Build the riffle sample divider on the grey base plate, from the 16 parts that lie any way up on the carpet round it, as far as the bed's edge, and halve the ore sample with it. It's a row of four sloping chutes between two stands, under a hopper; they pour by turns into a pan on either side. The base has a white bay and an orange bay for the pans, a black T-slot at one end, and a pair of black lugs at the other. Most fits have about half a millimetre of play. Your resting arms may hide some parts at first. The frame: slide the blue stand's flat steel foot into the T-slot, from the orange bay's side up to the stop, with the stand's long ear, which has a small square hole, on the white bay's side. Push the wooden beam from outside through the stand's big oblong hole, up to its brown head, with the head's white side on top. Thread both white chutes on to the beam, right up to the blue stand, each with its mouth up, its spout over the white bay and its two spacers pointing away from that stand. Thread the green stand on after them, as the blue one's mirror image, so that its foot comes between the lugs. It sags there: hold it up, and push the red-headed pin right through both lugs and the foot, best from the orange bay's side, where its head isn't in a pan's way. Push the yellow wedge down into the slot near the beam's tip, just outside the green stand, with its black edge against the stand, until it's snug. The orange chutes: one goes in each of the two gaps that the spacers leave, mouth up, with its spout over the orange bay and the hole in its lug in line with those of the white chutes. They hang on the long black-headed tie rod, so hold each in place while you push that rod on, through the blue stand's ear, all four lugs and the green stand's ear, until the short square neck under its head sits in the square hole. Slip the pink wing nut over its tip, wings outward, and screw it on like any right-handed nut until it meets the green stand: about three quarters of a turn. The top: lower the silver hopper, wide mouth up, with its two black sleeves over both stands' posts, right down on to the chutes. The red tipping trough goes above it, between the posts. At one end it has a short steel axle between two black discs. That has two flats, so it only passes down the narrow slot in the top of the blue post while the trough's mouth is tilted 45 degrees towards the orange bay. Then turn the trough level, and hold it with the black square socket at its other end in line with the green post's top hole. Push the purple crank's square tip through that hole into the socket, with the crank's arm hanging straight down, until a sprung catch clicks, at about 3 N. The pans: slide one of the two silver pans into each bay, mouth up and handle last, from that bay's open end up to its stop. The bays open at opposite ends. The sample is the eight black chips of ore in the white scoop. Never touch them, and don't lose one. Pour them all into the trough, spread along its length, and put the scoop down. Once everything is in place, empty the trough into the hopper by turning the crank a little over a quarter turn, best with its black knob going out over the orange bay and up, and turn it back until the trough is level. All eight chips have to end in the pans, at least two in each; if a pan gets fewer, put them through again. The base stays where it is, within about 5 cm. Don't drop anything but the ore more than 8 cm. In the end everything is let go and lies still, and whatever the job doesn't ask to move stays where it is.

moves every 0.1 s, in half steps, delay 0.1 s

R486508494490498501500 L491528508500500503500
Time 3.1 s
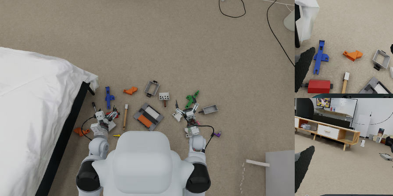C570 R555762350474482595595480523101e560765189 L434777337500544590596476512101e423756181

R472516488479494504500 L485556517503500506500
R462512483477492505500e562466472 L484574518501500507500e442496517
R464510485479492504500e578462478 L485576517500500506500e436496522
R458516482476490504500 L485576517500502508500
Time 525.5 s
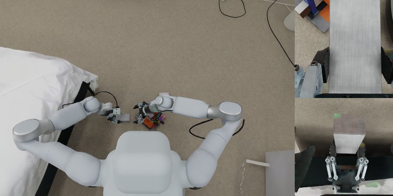C570 R471801326431572493501491400100e602714303 L454816324552585492502489401056e363702276

R493516501
R493516501
R497510500
R499504501
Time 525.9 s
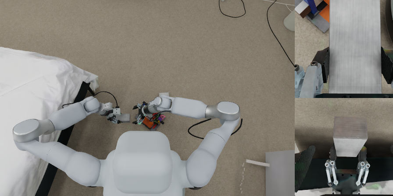C570 R469804325431572493501491400100e601715304 L454816324552585492502489401056e363702276

hold
hold
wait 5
R494506500500500500473
R489512500500498500473
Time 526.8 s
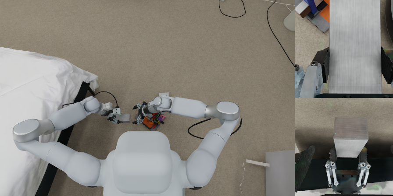C570 R469804326431572493501491400094e600716305 L454816324552585492502489401056e363702276

R482518498497498500480
R479522498497500500494
R475526497
R475528494
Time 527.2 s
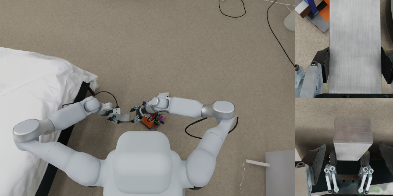C570 R464808326430571492502490400074e596718306 L454816324552585492502489401056e363702276

R479524495
R490514498
R492512500
R489514500
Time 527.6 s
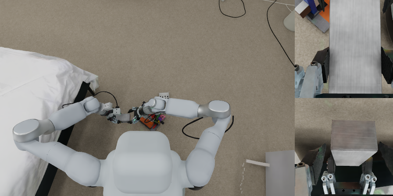C570 R461812325430571492502490400074e593721308 L454816324552585492502489401056e363702276

R489514497
R490512498
R496508498
R494508497
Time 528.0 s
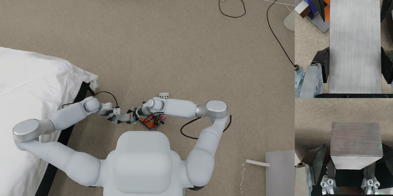C570 R459814325430571492502490401074e591723308 L454816324552585492502489401056e363702276

R493510498
R492510497
R497506500
hold
